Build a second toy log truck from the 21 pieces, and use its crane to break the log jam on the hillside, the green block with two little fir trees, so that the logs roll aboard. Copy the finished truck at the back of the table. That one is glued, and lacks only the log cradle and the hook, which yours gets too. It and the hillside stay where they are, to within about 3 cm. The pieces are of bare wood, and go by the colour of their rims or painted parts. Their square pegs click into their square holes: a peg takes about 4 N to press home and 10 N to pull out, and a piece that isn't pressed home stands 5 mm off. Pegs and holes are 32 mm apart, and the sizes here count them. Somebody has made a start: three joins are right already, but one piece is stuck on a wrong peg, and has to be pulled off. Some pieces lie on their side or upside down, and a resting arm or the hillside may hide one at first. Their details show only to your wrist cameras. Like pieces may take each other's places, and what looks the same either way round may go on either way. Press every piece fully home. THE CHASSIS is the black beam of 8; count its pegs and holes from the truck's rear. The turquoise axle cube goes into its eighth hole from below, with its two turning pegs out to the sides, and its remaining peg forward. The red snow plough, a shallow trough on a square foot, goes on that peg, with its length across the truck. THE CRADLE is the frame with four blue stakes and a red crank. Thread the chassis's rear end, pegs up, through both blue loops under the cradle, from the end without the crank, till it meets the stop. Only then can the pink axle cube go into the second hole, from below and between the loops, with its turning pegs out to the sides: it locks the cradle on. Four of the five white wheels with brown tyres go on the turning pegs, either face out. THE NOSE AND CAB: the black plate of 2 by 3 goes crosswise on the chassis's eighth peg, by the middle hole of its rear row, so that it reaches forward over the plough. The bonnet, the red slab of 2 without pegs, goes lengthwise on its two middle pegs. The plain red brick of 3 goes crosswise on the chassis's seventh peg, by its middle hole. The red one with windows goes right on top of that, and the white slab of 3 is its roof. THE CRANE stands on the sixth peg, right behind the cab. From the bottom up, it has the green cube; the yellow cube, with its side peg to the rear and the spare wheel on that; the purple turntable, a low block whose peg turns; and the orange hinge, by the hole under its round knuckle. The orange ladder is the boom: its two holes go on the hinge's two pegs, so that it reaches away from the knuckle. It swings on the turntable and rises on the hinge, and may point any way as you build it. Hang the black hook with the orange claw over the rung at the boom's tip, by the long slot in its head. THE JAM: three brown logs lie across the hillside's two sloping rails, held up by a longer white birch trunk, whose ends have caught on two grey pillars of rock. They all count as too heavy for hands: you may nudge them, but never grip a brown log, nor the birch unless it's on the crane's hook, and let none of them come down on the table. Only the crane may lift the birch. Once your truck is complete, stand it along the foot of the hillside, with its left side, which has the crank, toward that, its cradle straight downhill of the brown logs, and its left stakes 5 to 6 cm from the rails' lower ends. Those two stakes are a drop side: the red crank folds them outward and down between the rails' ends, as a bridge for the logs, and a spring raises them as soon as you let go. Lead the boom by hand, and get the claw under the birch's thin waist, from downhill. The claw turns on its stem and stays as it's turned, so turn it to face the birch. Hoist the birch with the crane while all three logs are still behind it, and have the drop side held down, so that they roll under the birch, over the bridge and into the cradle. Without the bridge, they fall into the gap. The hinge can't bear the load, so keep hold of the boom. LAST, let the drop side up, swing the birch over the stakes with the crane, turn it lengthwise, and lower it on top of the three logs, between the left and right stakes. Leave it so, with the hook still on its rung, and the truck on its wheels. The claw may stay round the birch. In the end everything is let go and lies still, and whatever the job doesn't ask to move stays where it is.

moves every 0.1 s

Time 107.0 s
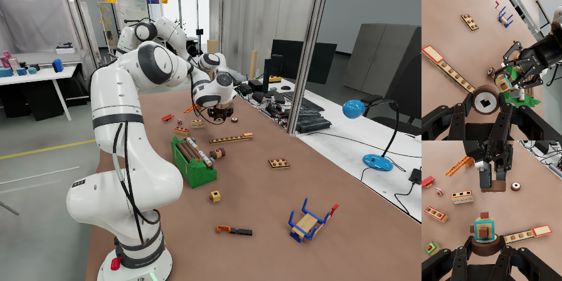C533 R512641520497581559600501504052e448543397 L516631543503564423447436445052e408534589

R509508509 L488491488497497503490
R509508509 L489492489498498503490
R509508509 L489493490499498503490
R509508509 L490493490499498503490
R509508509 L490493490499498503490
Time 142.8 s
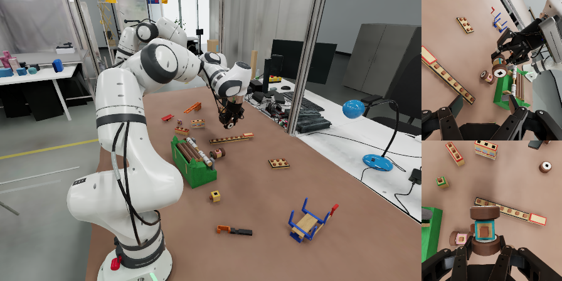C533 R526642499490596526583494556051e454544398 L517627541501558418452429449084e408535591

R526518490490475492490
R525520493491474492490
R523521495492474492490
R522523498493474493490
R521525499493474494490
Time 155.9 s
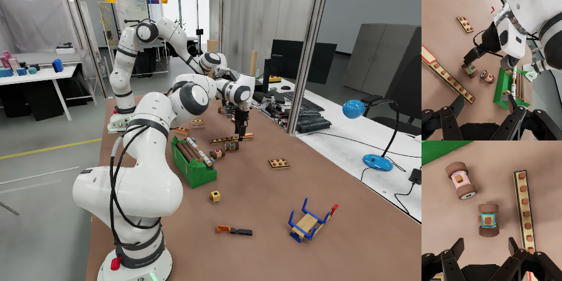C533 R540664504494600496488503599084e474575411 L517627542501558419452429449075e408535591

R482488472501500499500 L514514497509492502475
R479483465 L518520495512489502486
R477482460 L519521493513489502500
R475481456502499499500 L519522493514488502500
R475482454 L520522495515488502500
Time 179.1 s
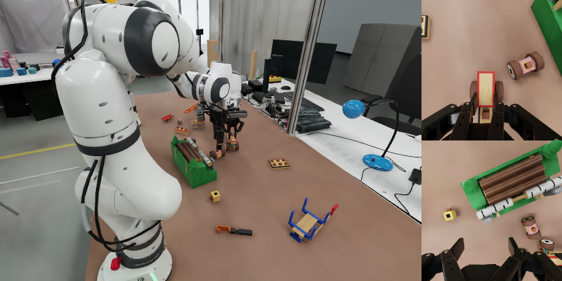C533 R508636444498600499488501599084e461517349 L531665504501597476401498486031e427559564

L501506499
L502506499
L502506499
L502507499
L503506499
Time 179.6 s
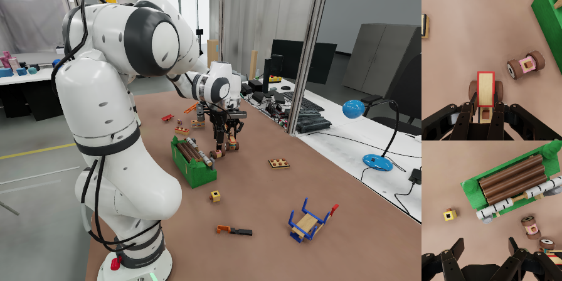C533 R508636444498600499488501599084e461517349 L531666504501597477401498486031e427560564

L503506498
L503506498
L503506498
L503506498
L503506498
L503506498
L503506498
L503506498
L503506498
L503506498
L503506498
L503506498
L503501498
L503497498
L503494498
L503491498
L503490498
L502488498
L502488498
L501489498
L501490498
L500490498
L500490498
L500490498
L500490498
L500490498
L500491498
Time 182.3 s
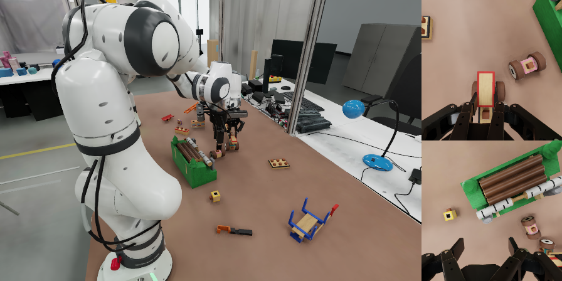C533 R508636444498600499488501599084e461517349 L532664504502597476401499486031e427560564

L498493498
L496495499
L495497500
L495497500
L495497500
L495497500
L495497500
L495497500
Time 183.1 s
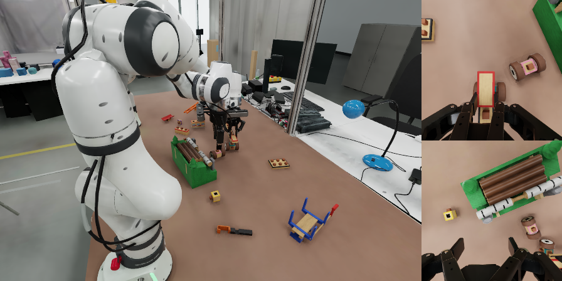C533 R508636444498600499488501599084e461517349 L533664503502597476401499486031e427560564

L495498500
L497498501
L498499501
L498498501
L498499501
L498499501
L498499501
L498499501
L498499501
L498499501
L498499501
L499499501
L499500501
L499502501
L499503501
L499504501
L499505501
L499505501
L499505501
L499505501
L499505501
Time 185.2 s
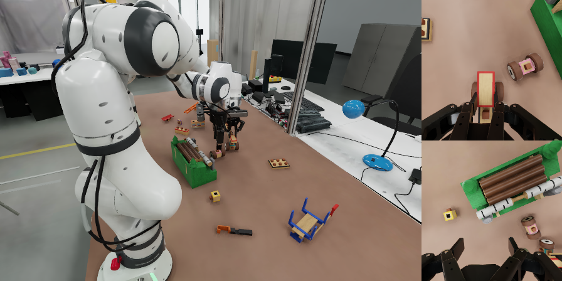C533 R508636444498600499488501599084e461517349 L532664503501597476401498487031e427560564

L500505501
L501504501
L502502501
L502502501
L503501501
L503501501
L503501501
L503501501
L503501500
L503501500
L502501500
L502501499
L502501499
L502502499
L502502499
L502502499
L502501499
L503501499
L503501499
L503501499
L503501499
L503501499
L503501499
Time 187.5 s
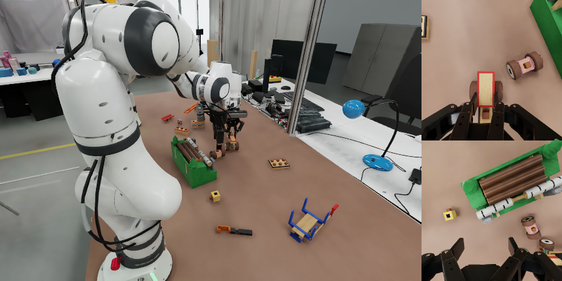C533 R508636444498600499488501599084e461517349 L531665504500597477401497487031e427560564

L503501499
L502501499
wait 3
L500500499
L500502499
L500503500
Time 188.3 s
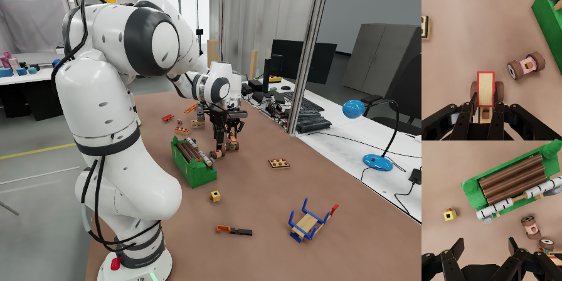C533 R508636444498600499488501599084e461517349 L532665504501597476401498487031e427560564

L500504500
L500504500
L500503500
L500503499
L500503499
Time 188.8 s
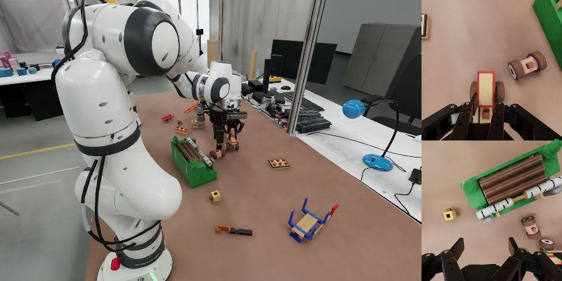C533 R508636444498600499488501599084e461517349 L532667504501597476401498487031e427561564

L500504499
L500504499
L500503499
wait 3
L499504500
L499506500500501501490
L498509501
L498511501
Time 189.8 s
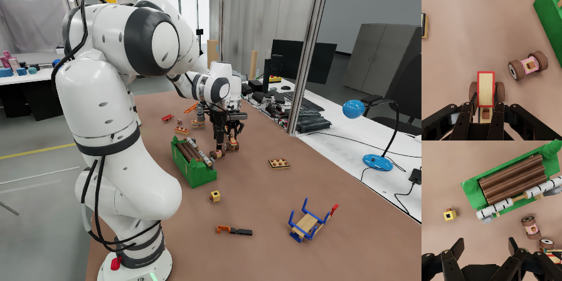C533 R508636444498600499488501599084e461517349 L532668503501597476401498486031e427561564

L498512501
L497513501500502502490
L497512501
L498510502
L498510502
L498510502
L498511502
L498511501
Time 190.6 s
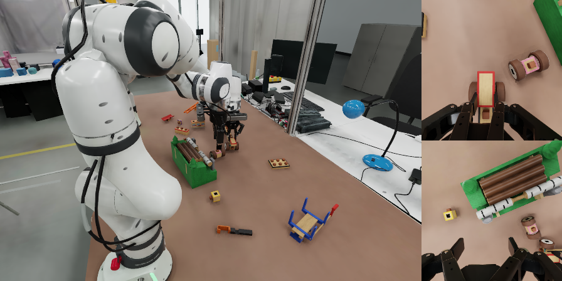C533 R508636444498600499488501599084e461517349 L532669503501597476401498487031e428562564

L498510501
L498510502
L498510502
L497510502
L497510502
L497510502
L498510503
L498510503
L498510503
L498510503
L498507503
L498504503
L498497503
L498490503
L497481503
L497471502
L497462501
L496455502
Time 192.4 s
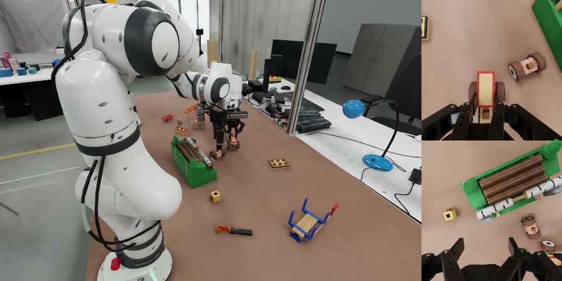C533 R508636444498600499488501599084e461517349 L532665503501597476401497488031e428561564

L495461502
L494471503
L493481503
L492487503
L492489502
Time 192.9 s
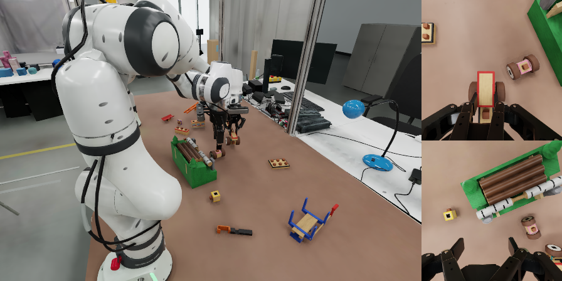C533 R508636444498600499488501599084e461517349 L533659503500597476401497488031e426559564

L494489502
L495489502
L495490502
L495490502
L495490502
L495490501
L495490501
L496490501
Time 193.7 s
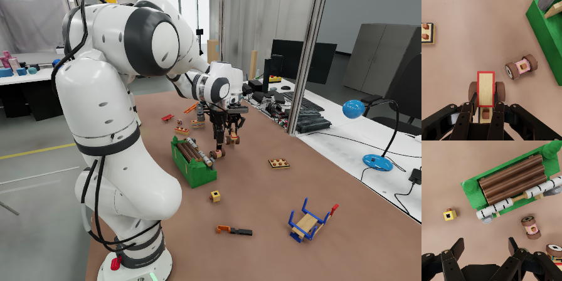C533 R508636444498600499488501599084e461517349 L532658503500597476401497489031e426558565

L496492501
L496494501
L496494501
L496495501
L496495501
L496495501
L496495501
L496495501
L497495501
L497496501
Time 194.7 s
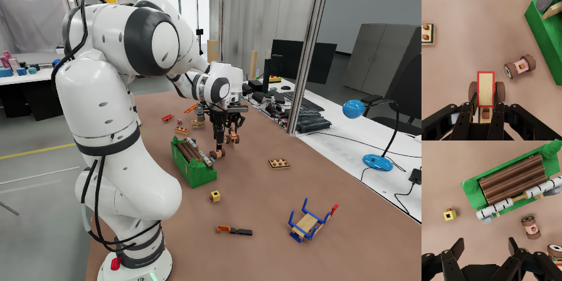C533 R508636444498600499488501599084e461517349 L532657504499597476401496489031e426558565

L498497501
L498499501
L498500500
L498500500
L498500500
L498500500
L498500500
L498500500
L498500500
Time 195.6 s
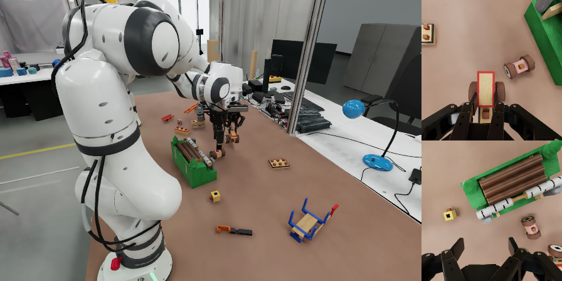C533 R508636444498600499488501599084e461517349 L531656504499597476401496488031e426557565

hold
hold
hold
hold
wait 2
L501499500499496501490
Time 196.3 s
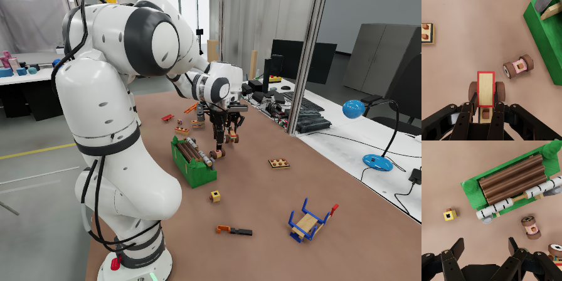C533 R508636444498600499488501599084e461517349 L531656504499597476401496488031e425557565

L500496500497492502490
L499493500495486504490
L498489499493481506490
L497488499491478508490
L497489498490476509490
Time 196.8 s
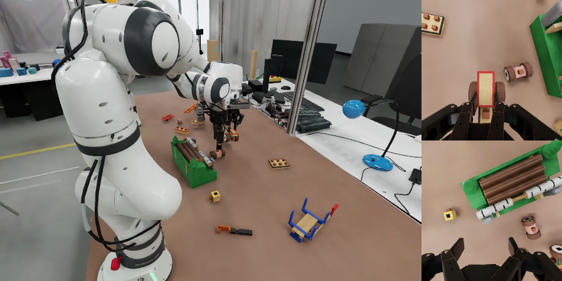C533 R508636444498600499488501599084e461517349 L531653505498596471406489469031e425555567

L496490498490476509490
L496491498490476509490
L497491497491476509490
L498491496491475509490
L499491496491475510490
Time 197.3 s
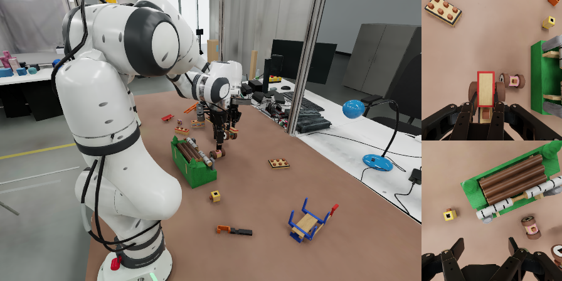C533 R508636444498600499488501599084e461517349 L529650505496592462421473445031e424552570

L500492496491475510490
L500492496491475510490
L501493497491474510490
L501493497491474510490
L501493497491475510490
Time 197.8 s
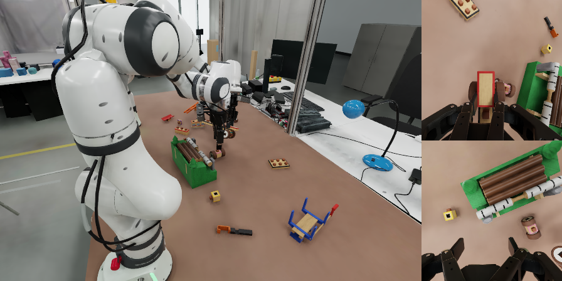C533 R508636444498600499488501599084e461517349 L527648505495588452446458427031e423550572

L501492497491475510490
L502492497491475510490
L502492498491475511490
L502492498491475511490
L502493498492475512490
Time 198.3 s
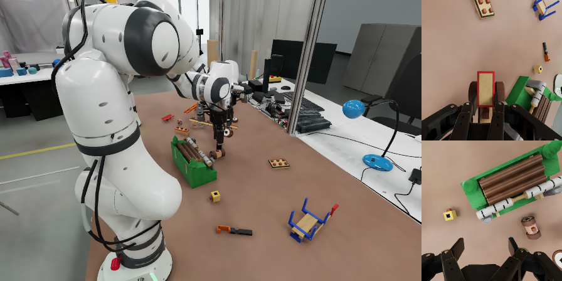C533 R508636444498600499488501599084e461517349 L526646506497583444476445420031e421548574

L502493498492475512490
L502493498492475512490
L503493499492475512490
L503493499492475512490
L503493499492475512490
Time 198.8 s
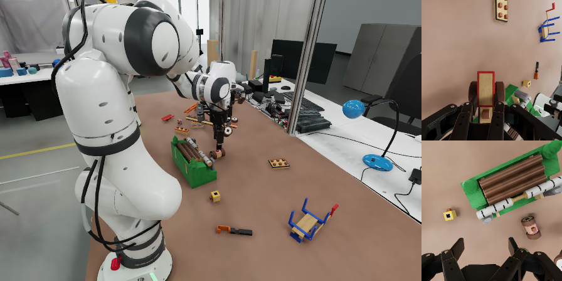C533 R508636444498600499488501599084e461517349 L525644506500578437510437423031e419545576

L503493500492475512490
L503493500492476513490
L504493500492476513490
L504493500491476513490
L505493500491476513490
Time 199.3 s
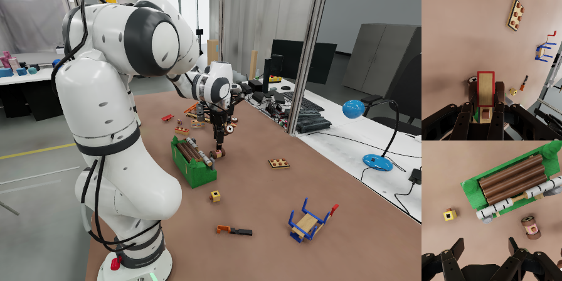C533 R508636444498600499488501599084e461517349 L524643506504572431542436436031e417543577

L504494501492476513490
L505494501492476514490
L505494501492476514490
L505494501492476514490
L505494502492476514490
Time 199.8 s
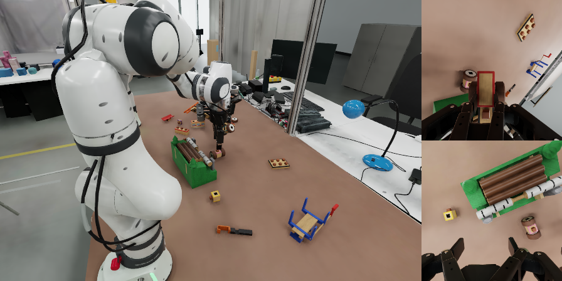C533 R508636444498600499488501599084e461517349 L523642506509567426569442456031e415541578

L505494502492477514490
L505494503492477514490
L505495503492477514490
L505495503492477515490
L505495503492477515490
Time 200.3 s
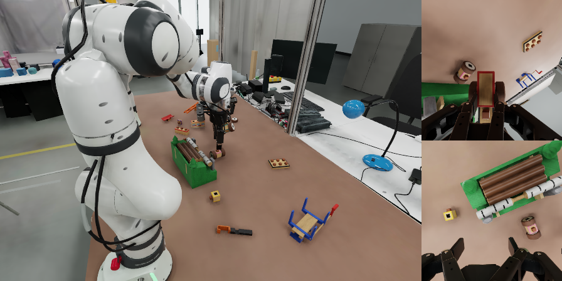C533 R508636444498600499488501599084e461517349 L522641506515563423588456482031e413539578

L505495503492477515490
L506495503491477515490
L506496504491477515490
L506496504491477515490
L506497505492477515490
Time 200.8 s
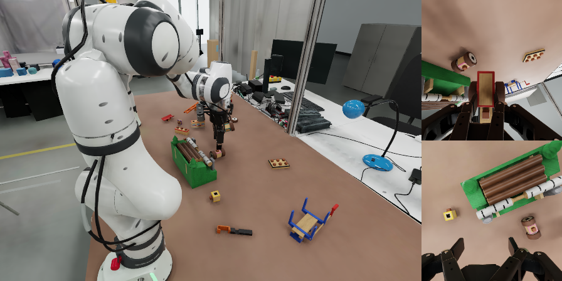C533 R508636444498600499488501599084e461517349 L522640506522558422597476509031e411537579

L505497504492478515490
L505498504492478515490
L506499504493481512490
L506499505494483510490
L507499505495487507490
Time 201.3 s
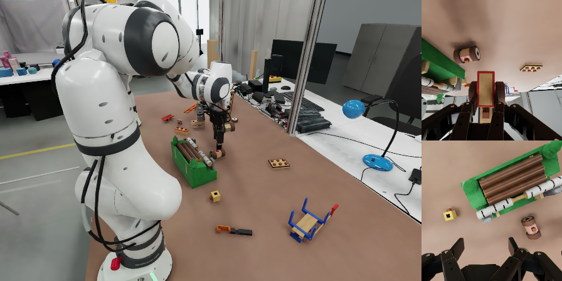C533 R508636444498600499488501599084e461517349 L521641506528555422595496531031e410535579

L507498505497490505490
L508497504498492502490
L509497504499494500490
L509497503500495499490
L509497503500496499490
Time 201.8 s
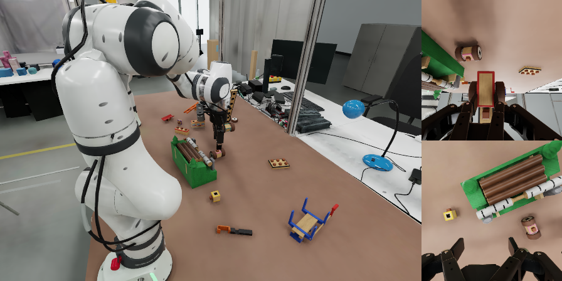C533 R508636444498600499488501599084e461517349 L520641507529555421594501535031e409535579

L509497503500496498490
L510497503500496498490
L509497503500496498490
L509497503501497498490
L509497503501497498490
L509497503501497498490
L509497503501497498490
L509497503501497498490
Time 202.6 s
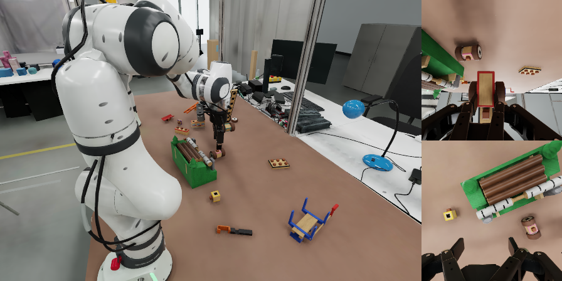C533 R508636444498600499488501599084e461517349 L520641507529555422593501536031e409535579

L509498503501497498490
L508498503500497498490
L507498501
L506499501
L505499500
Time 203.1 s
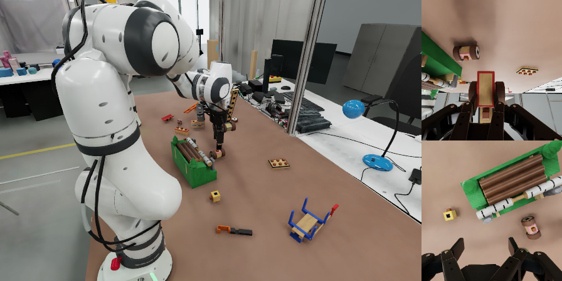C533 R508636444498600499488501599084e461517349 L521641508531555422593501538031e409535579

L505499500
L505499500
L505499501
L505499501
L505499500
L504499500
L504499500
L504499500
L504499500
L504499500
L504499500
L504500500
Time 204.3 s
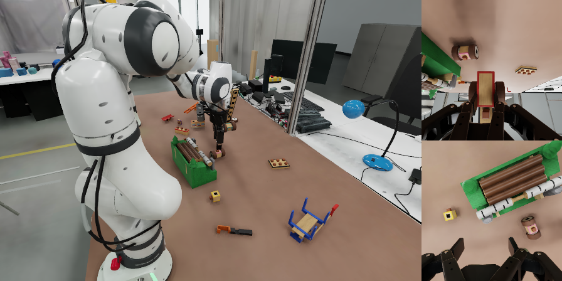C533 R508636444498600499488501599084e461517349 L522640508532555423592500539031e409535579

L503500500
L503500500
L502500500
L502500500
L502500500
L502500500
L502500500
L502501500
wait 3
Re500500499
R499500500500503500500e500500499
R499500500500506501500e501500499
R498500500501510503500e502500499
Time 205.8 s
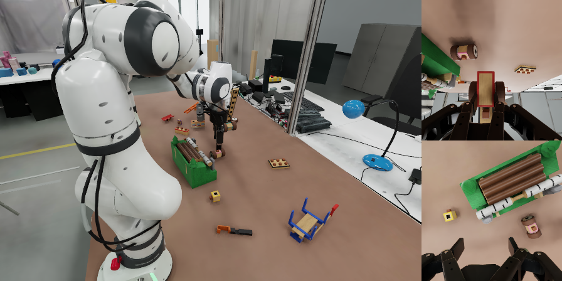C533 R508636444498600499491501600084e461517348 L522640508533554423592500539031e409535579

R497500501501514504500e503500499
R495500502502519506500e504500499
R492500503502523508500e504500499
R491500504502526510500e505500499
R490500504502530511500e506501499
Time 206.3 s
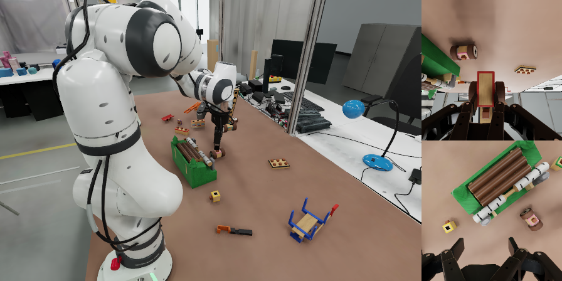C533 R508637444492600502516500599084e462517348 L522640508533554423592500539031e409535579

R490499505501533512500e507501499
R489499505500535513500e507501499
R489499506499538514500e507501500
R488498507499540516500e508501500
R489497508498542517500e508501501
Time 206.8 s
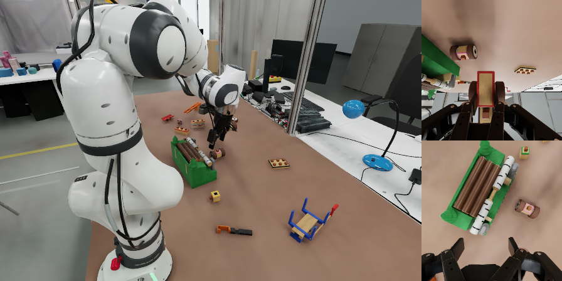C533 R506637445480598509559505581084e465517348 L523641508533554423592500539031e410535579

R489496508496544519500e508501501
R490495509495545520500e508502502
R490494510494546521500e508502502
R492493513493547522500e508502503
R493492514492548523500e507502504
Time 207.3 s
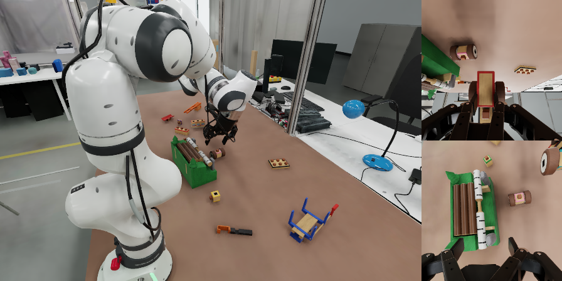C533 R504637447466592519590526534084e468518348 L523641508533554423592500539031e410535579

R495491515491548524500e507502505
R498489516490548525500e506502506
R500488517489548526500e505502506
R502486519489548527500e503502507
R504483521488547527500e502502508
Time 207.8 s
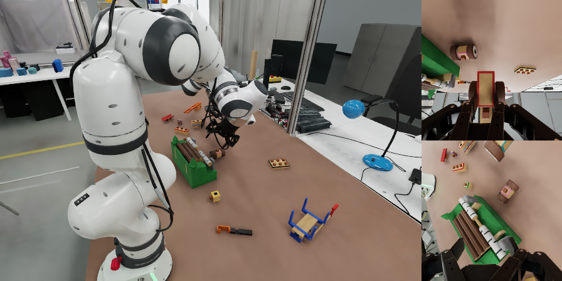C533 R504637451455583533579555472084e471519348 L523641508533554423592500539031e410535579

R507481521488546528500e500501508
R510479522488545528500e499501509
R512478522488544529500e497501509
R514476522488543529500e496500508
R515474522489542529500e495500507
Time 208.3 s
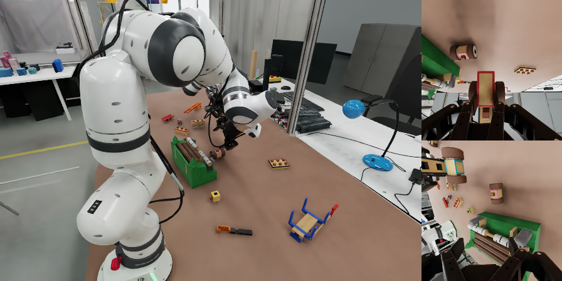C533 R508635456451572548525565428084e474520350 L523641508533554423592500539031e410535579

R516472522490540530500e494500506
R517471522491539530500e493499506
R519469521491537530500e493499505
R520468521492535529500e492499504
R520466520494533528500e492498504
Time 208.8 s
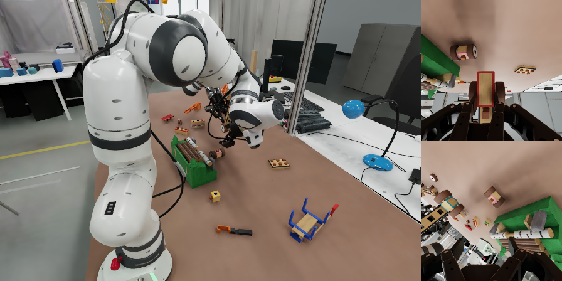C533 R515632460454563563463551422084e475520352 L523641508533554423592500539031e410535579

R520465520495531528500e491498503
R520464518496529527500e491498502
R520463518498527526500e490498501
R520462517499525524500e490497500
R518461516500522523500e490497500
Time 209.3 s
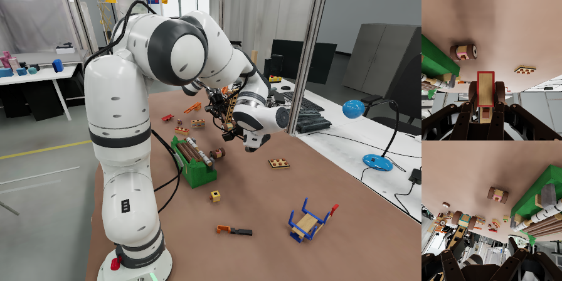C533 R523628463460555574424525440084e475521353 L523641508533554423592500539031e410535579

R517461515501520521500e490497499
R516461514502518519500e490497498
R514462514503515517500e490497497
R511462513503513515500e490496497
R509463512504510512500e490496496
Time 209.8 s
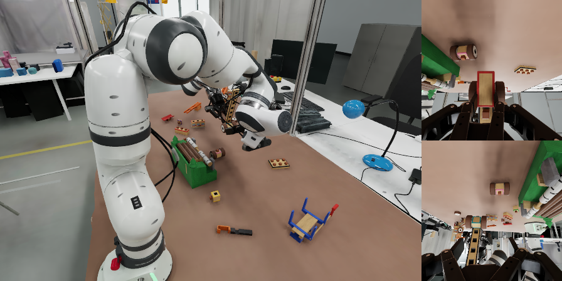C533 R528625465465550579410506457084e475521354 L523641508533554423592500539031e410535579

R507465511504508509500e491496496
R505466510505505506500e491496495
R502468510505503504500e491496495
R501468509506501502500
R500469510506501501500
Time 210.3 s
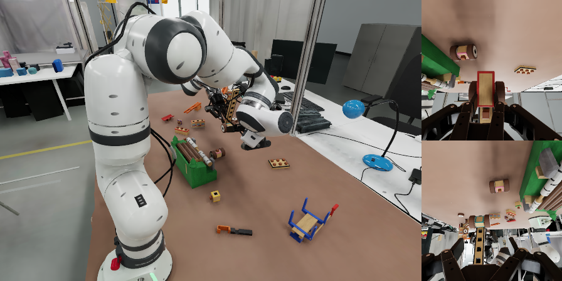C533 R530624465467548581407498463084e474521354 L523641508533554423592500539031e410535579

R500469509506500500500
R500469509506500500500
R500469509506500500500
R500469509506500500500
R500469509506500500500
R500469509506500500500
R500469509506500500500
R500473507505500500500
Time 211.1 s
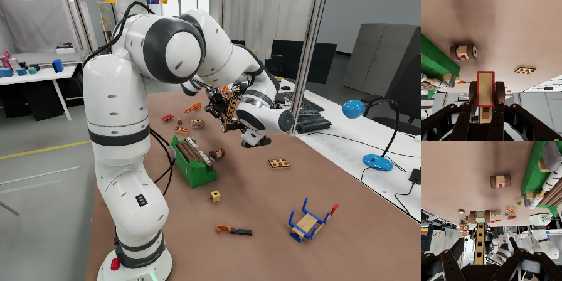C533 R530620467467546583407499463084e474520354 L523641508533554423592500539031e410535579

R499481504503500500500
R499491501
R499497500
hold
hold
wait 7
